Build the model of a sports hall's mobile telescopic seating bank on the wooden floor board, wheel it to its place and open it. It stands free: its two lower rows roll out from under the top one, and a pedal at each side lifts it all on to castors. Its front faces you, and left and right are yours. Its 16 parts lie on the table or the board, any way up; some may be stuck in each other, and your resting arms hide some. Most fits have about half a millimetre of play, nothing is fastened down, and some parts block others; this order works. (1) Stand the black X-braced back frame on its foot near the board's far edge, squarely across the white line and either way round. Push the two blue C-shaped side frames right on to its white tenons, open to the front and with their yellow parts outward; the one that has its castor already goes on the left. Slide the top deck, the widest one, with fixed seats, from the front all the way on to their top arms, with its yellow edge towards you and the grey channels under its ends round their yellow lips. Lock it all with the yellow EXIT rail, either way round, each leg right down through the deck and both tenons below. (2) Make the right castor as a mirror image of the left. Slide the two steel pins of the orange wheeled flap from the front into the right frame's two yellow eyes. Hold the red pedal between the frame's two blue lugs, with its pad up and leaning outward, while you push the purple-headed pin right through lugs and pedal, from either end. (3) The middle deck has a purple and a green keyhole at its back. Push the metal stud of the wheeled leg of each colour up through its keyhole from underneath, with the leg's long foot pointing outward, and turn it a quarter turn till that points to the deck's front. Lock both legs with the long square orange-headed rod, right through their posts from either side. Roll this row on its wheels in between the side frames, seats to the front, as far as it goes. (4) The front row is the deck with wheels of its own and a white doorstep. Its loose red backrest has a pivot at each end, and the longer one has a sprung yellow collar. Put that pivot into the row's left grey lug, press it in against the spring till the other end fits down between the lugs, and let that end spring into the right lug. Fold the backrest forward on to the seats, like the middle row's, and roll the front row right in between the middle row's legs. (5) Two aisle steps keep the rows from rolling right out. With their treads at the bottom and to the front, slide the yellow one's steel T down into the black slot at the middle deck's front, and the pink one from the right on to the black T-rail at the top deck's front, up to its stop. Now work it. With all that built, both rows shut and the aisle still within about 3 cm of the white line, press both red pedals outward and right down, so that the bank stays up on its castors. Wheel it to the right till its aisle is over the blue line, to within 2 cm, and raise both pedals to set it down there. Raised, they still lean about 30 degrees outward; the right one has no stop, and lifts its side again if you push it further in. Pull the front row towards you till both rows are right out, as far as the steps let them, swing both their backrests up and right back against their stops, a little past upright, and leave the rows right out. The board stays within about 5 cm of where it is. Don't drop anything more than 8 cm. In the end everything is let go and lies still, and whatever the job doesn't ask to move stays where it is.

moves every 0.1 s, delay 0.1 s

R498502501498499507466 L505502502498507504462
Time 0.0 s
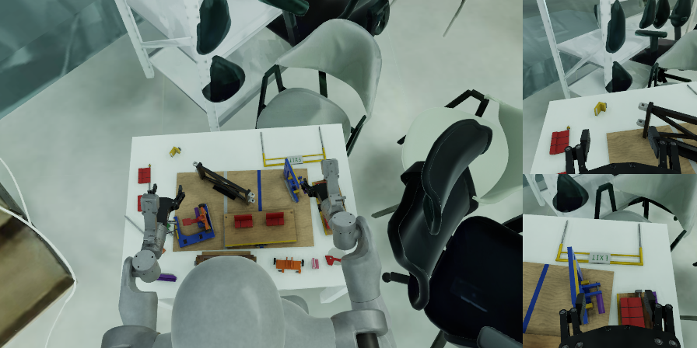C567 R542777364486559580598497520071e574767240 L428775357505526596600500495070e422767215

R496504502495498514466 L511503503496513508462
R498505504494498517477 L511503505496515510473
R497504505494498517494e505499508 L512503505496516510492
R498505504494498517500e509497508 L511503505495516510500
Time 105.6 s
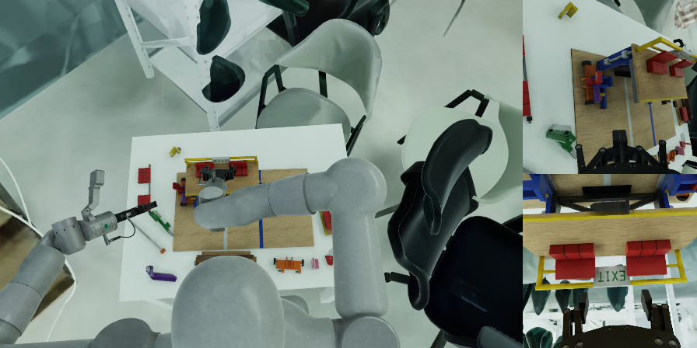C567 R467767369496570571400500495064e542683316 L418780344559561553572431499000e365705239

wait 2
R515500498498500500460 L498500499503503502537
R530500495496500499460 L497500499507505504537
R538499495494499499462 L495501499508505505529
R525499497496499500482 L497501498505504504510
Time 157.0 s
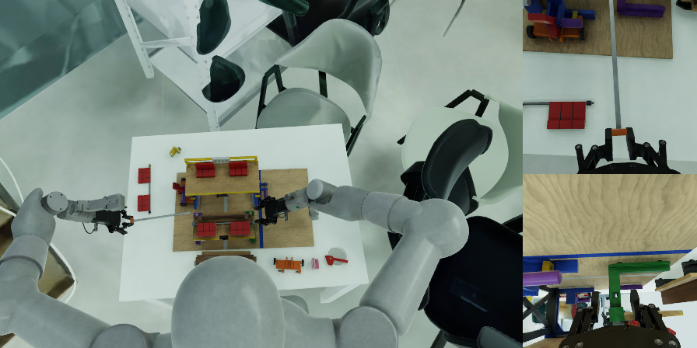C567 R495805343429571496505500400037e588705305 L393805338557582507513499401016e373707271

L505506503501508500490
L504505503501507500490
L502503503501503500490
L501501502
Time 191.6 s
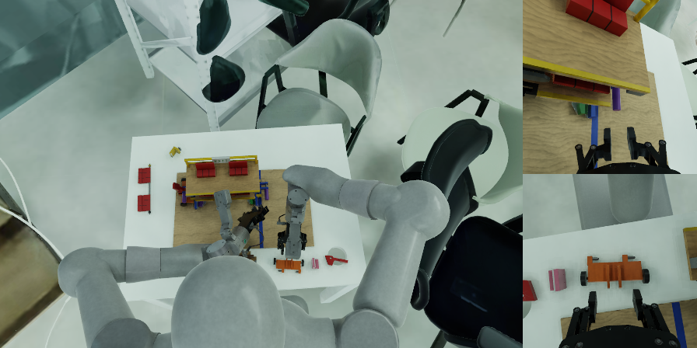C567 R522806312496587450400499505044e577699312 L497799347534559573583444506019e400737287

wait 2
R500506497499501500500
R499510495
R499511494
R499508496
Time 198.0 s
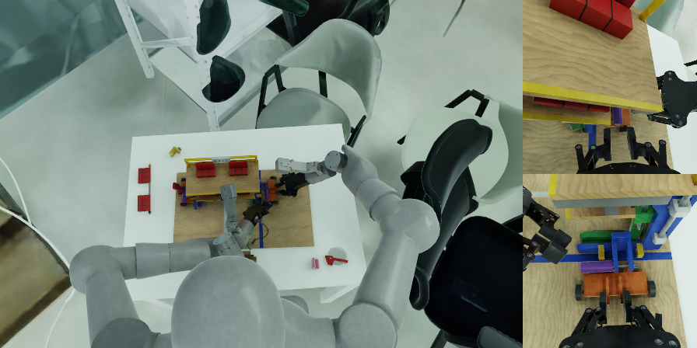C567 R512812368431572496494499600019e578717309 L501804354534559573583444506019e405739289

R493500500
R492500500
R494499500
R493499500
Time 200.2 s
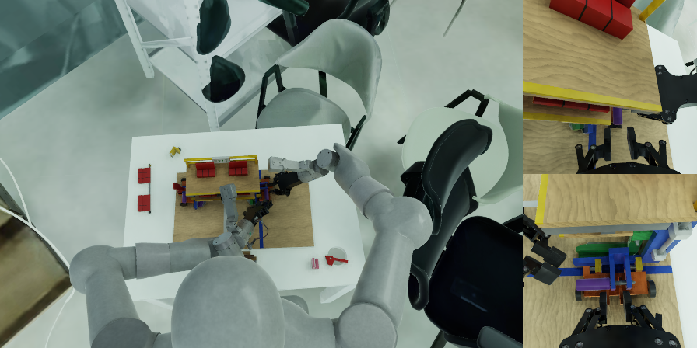C567 R507812369431573496494500600019e575718310 L501804354534559573583444506019e405739289

R500500507
R500500504
R500500502
hold
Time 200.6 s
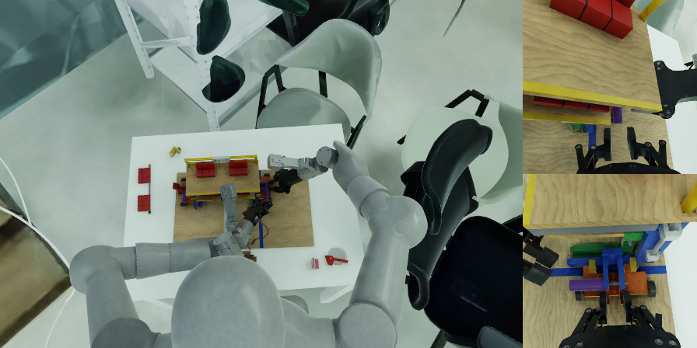C567 R507812371432573496494500600019e573719311 L501804354534559573583444506019e406740289

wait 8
L503504506
L505508510
R500500499 L505509512
L503507509
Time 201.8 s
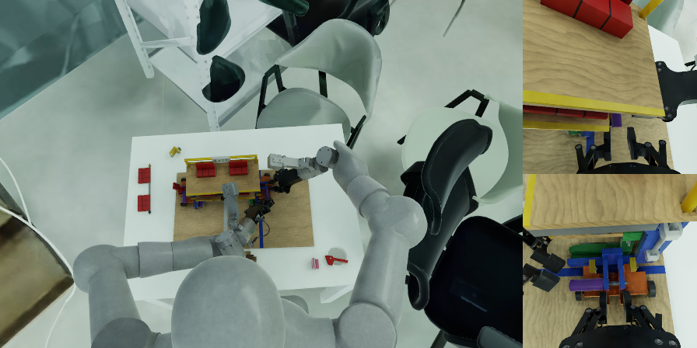C567 R507812371431573496494500600019e573719311 L502806357535559573583444506019e408740290

L503505507
L502505506
L502505506
L502505506
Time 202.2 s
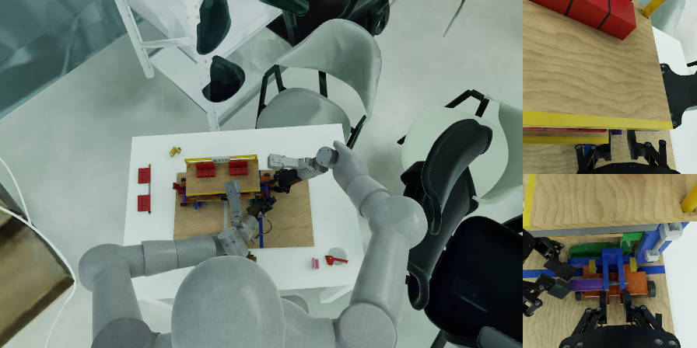C567 R507812371431573496495500600019e573719311 L504808359535559573583444506019e410741290

L502505506
L502504505
L500502503500500500481
L499501501500500500481
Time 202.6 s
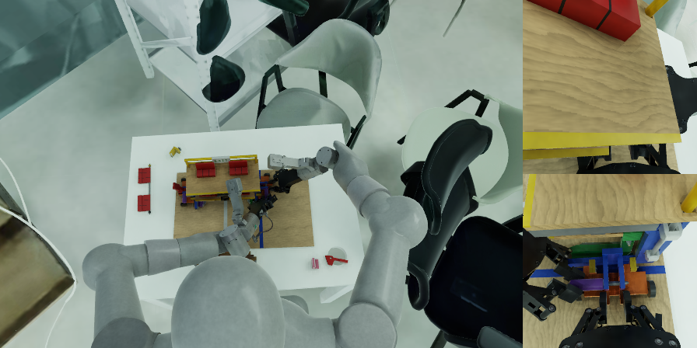C567 R507812371431573496494500600019e573719311 L505810361535559573583444506013e412742290

L499501501500500500488
L499501501500500500488
L499500501500500500488
hold
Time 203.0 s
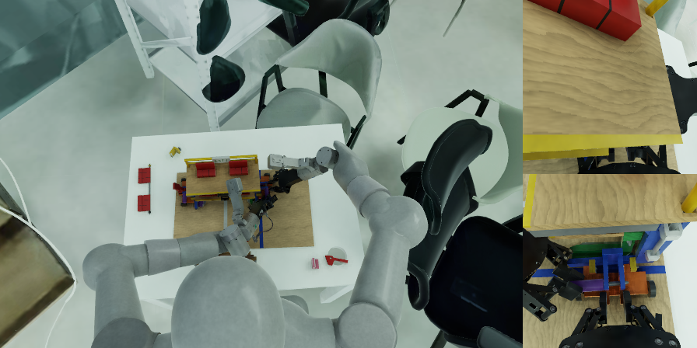C567 R507812371431573496494500600019e573719311 L505810361535559573582444506013e412742290

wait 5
L499500498
L499500495
L499500495
L500501494
L500501492
L500501493
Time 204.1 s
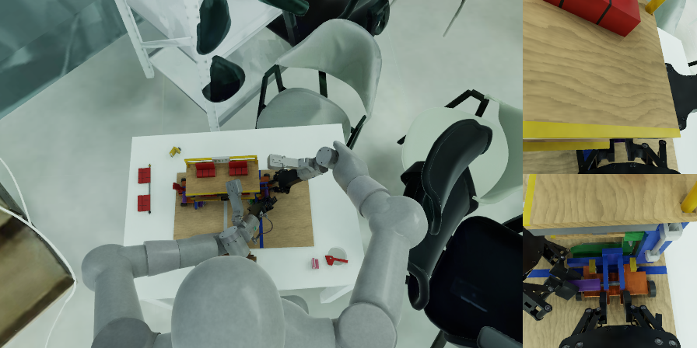C567 R507812371431573496494500600019e573719311 L504810359535559573582444506012e411742290

L500501494
L500500493
L500500494
L500501494
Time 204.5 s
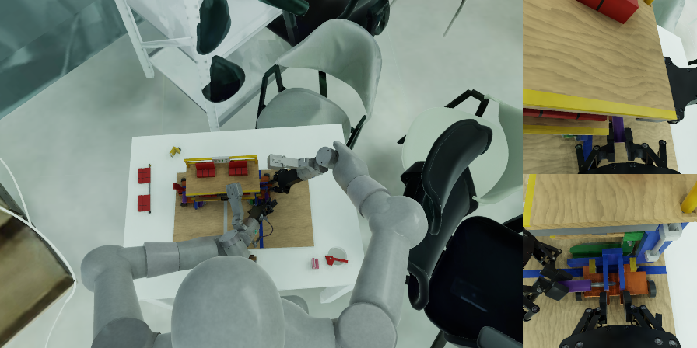C567 R507812371431573496494500600019e573719311 L505810357535559573582444506012e411742290

L500501493
L500501494
L500501497
hold
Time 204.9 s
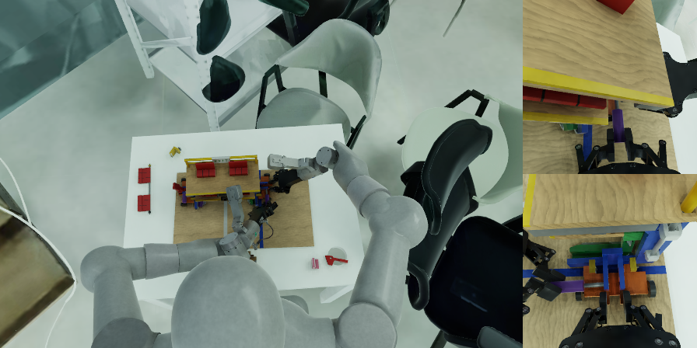C567 R507812371431573496494500600019e573719311 L505810355535558573582444506012e410743289

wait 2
R500500500500500500518 L500500498
R500500500500500500518 L500500497
R509490500500500500516
R518480499
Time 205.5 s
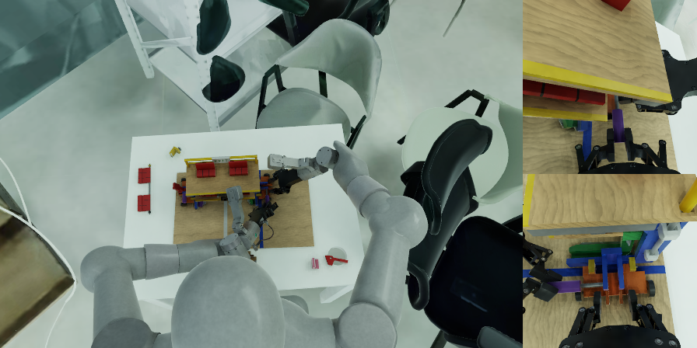C567 R507811371431573496494500600034e574718310 L505810354535559573582444506012e410743289

R525480490500501500496
R526485480501502501495
R524489477500503502500
R523489476500503502500
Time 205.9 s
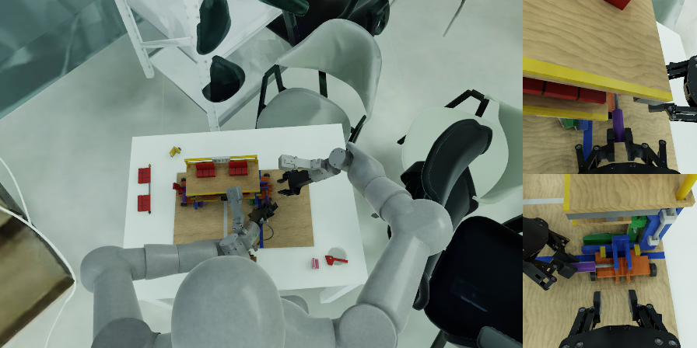C567 R516805367430572498496499600033e585712306 L505810354535559573583444506012e410743289

R523490474501503502500
R524490473501503502500
R524490472501503502500
R523490472501503502500
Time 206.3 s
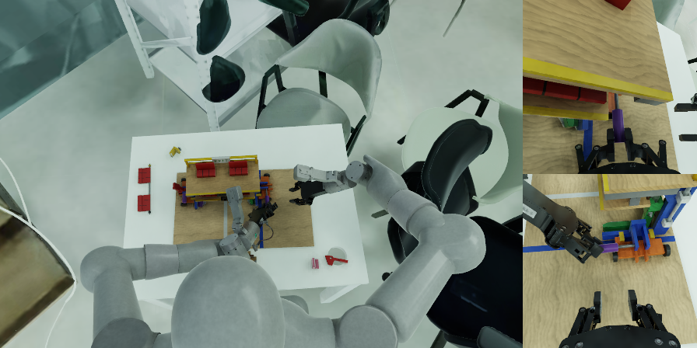C567 R526800356428570503501497600032e600706295 L505810354535559573583444506012e410743289

R522490473500504502500e527496465
R522490473500504502500e525498463
R523491471501504503500
R523492471501503503500
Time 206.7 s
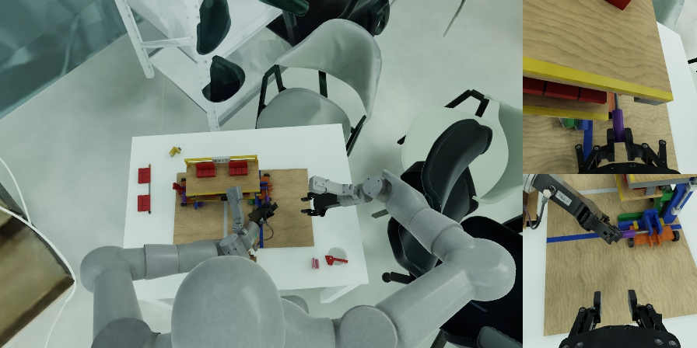C567 R534797347427568507506496600032e609704283 L505810354535559573583444506012e410743289

R523491471500503502500
R523490472500503502500
R522490473501504502500
R523493472501504502500
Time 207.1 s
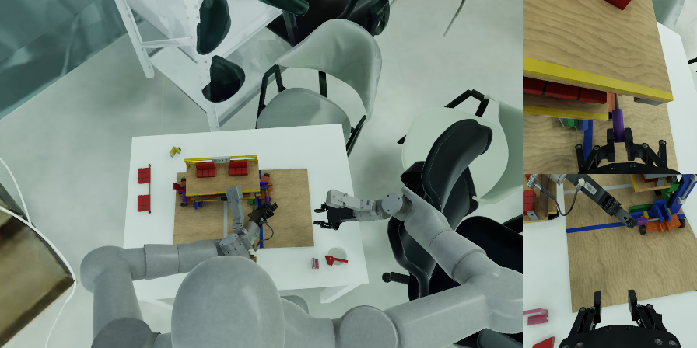C567 R545793335425565511511495599032e616702267 L505810354535559573583444506012e410743289

R523495471501503503500
R523497472501503502500
R522504471500504502500
R522510471500504502500
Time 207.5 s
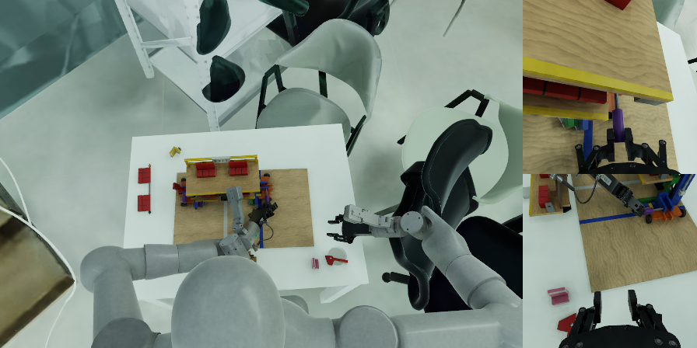C567 R553791326424563515515494599032e619700255 L505810354535559573583444506012e410743289

R522514471500503502500
R520518474500503502500
R519523475499503501500
R516523477499502501500
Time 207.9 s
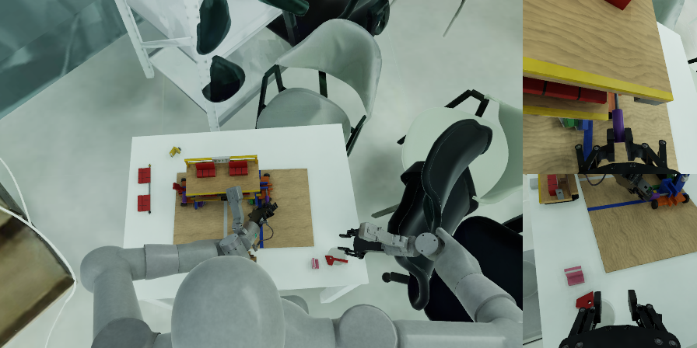C567 R562798316423560520520493598032e620699248 L505810354535559573583444506012e410743289

R510516484
R508514487499501500500
R507513488
R507513487499500501500
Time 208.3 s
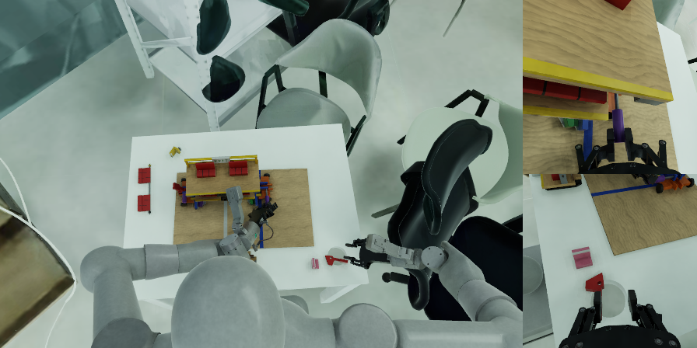C567 R566803311423559522522493597032e620699249 L505810354535559573583444506012e410743289

R504511490
R503509492500500501500
R502507493
R503507493
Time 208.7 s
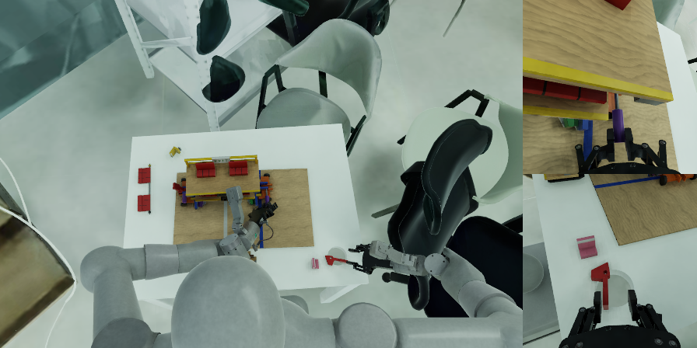C567 R569807308422558523523492597032e620700251 L505810354535559573583444506012e410743289

R502507493499500500500
R502506494
R501506494
R500504496
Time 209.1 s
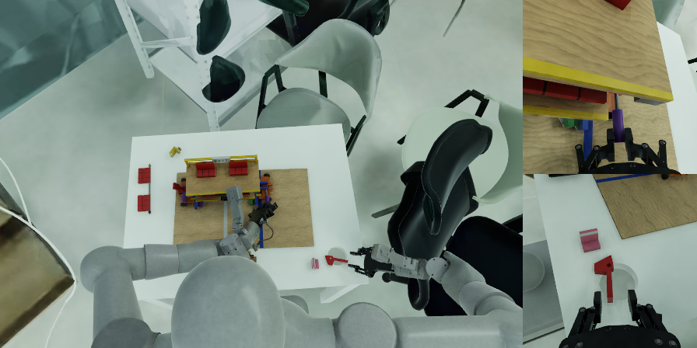C567 R570808307422558523524493597032e620700252 L505810354535559573583444506012e410743289

R499502497
R499501498
R499501498
R498500498
R498500498
R498500498
R499501498
R499501498
R499500498
R499500498
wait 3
R495507500500501500500
R492512501
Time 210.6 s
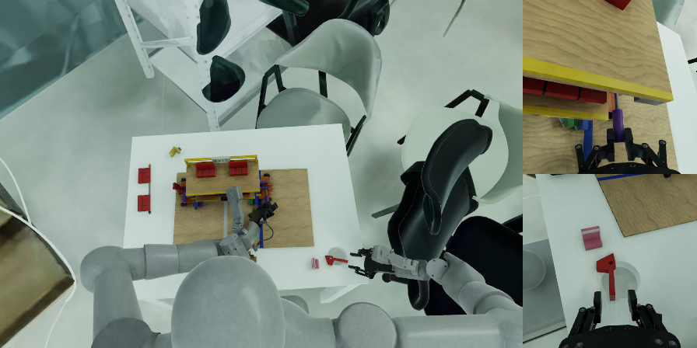C567 R570810307423559524525492597032e619701254 L505810354535559573583444506012e410743289

R489513500
R492511500
R494508499
R495506500
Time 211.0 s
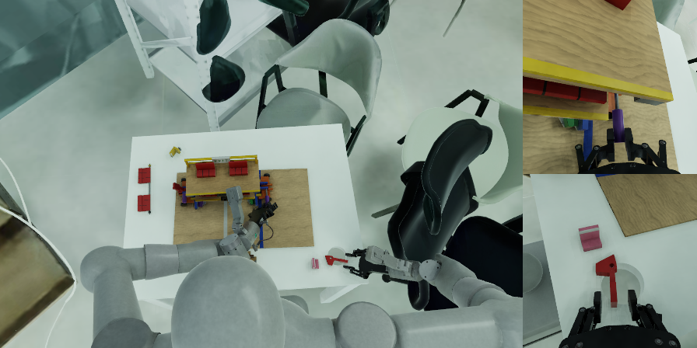C567 R567814307422558524525493597032e619703257 L505810354535559573583444506012e410743289

R494505501
R494505502
R496504501
R496504501500500500468e500505499
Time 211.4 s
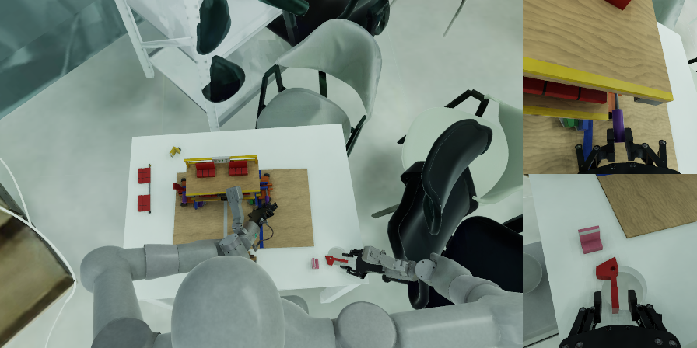C567 R565815307422558524524493597032e618704259 L505810354535559573583444506012e410743289

R496504501500500500468e500506498
R499505495498500500480
R501505494498500500493
R502505495498500499493
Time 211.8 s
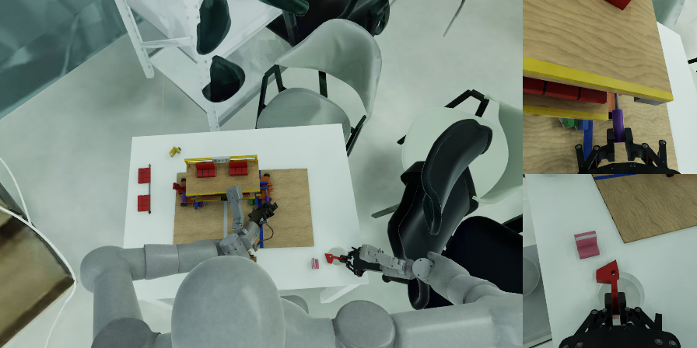C567 R564815309422557525525492597007e618705259 L505810354535559573583444506012e410743289

R502505496499500499493
R502505496
R502505495
R502505496
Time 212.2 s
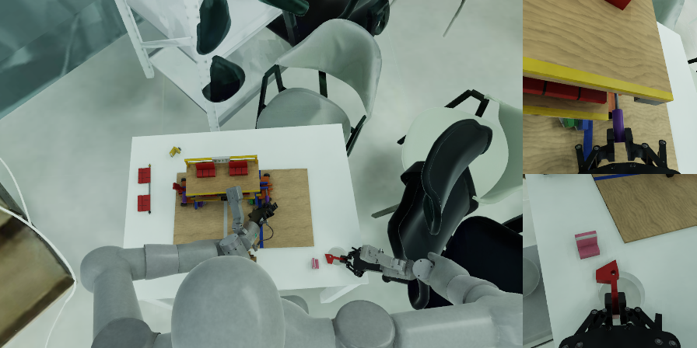C567 R564815309422557525525492597008e618705259 L505810354535559573583444506012e410743289

R502505496
R502505496
R502505496
R499492498499498498493
R497480500499495497493
R492476511503490496493
R487480520506485495493
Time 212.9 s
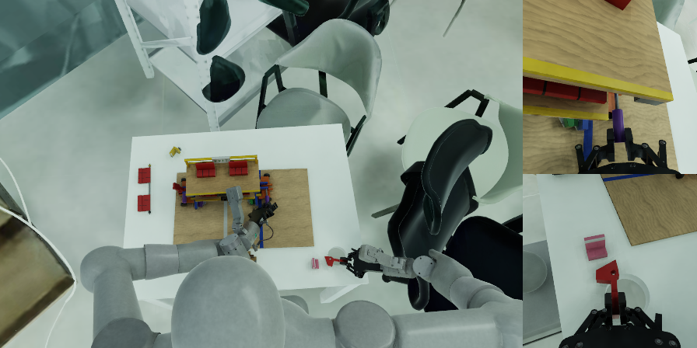C567 R563812307422560519518493598008e619703256 L505810354535559573583444506012e410743289

R482483522506483495493
R481484522506483495493
R480485521506482494493
R480485521506482494493
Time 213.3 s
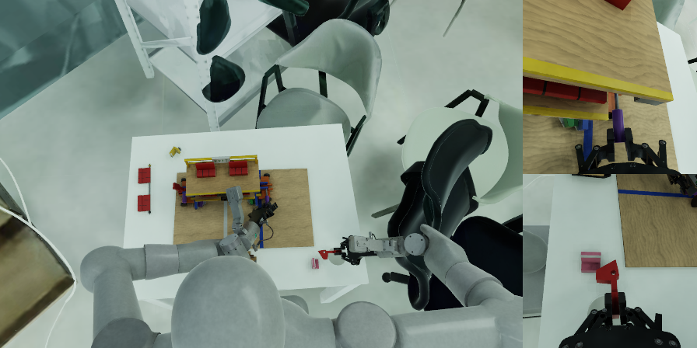C567 R556805314426567503490485598008e618703260 L505810354535559573583444506012e410743289

R480484521506482495493
R481485520506482495493
R481485521506482494493
R481485521505482494493
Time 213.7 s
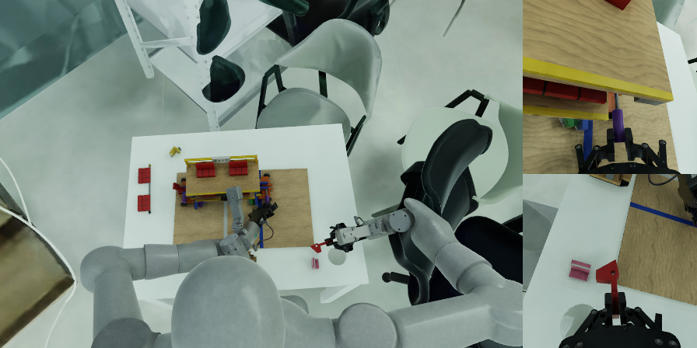C567 R550801320431572491467480592008e617704267 L505810354535559573583444506012e410743289

R480485522506482494493
R480486523507483494493
R479487524510484494493e490504522
R478488525512485495493e490504519
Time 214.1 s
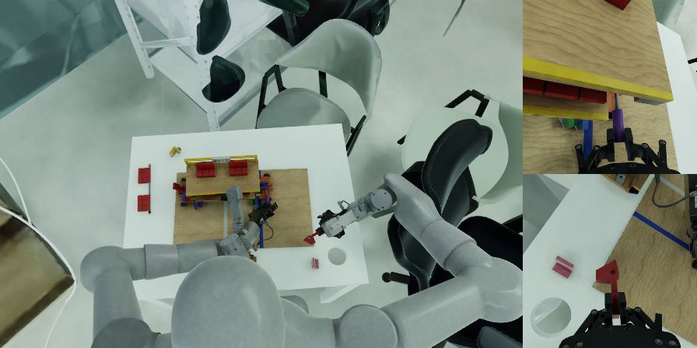C567 R542795329443581482441475577008e612704277 L505810354535559573583444506012e410743289

R476493523514489496493
R477495523516491497493
R477495524518494498493
R479497524519496499493
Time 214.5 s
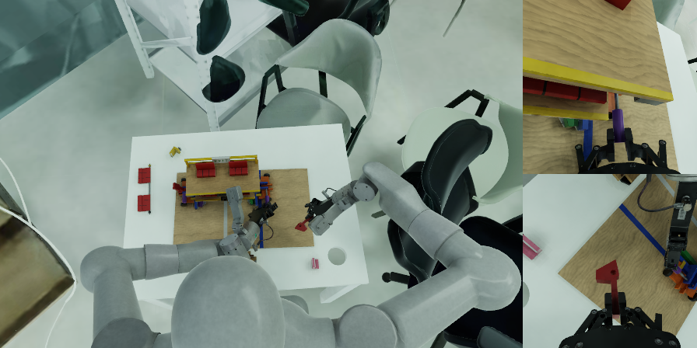C567 R535793337449586492431465564008e610705282 L505810354535559573583444506012e410743289

R479497522518495499493
R479499522518495498493
R477499523518494498493
R477499521517493497493
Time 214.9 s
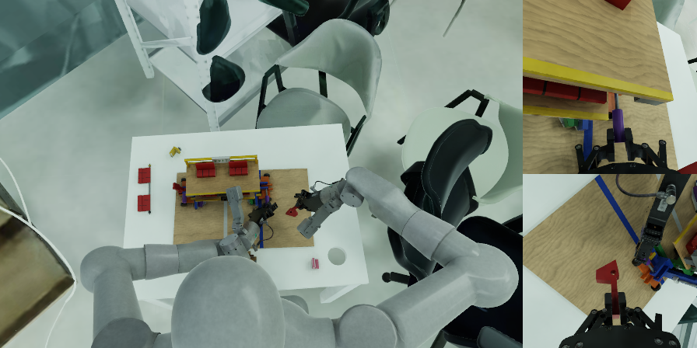C567 R526793349451586515426450545008e608705284 L505810354535559573583444506012e410743289

R477499522516492496493
R475499522516491496493
R475500523516491496493
R476501521515491496493
